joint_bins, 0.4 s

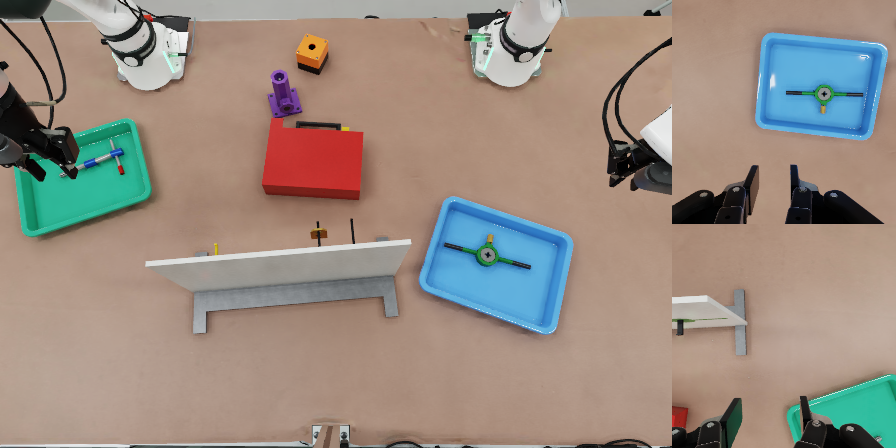R joints 5 -14 3 -118 1 116 5, 529 -448 399, 20 1 -98, 6 -100 0, 52. L joints 4 -2 -8 -102 3 100 10, 551 504 401, -1 5 -100, -26 -97 -4, 30. Camera 850 35 1043, -33 -1 -94, 0 100 -1

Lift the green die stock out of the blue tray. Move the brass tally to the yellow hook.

133 124 140 111 126 156 145 147 127 131 128 116 127 143 154 84
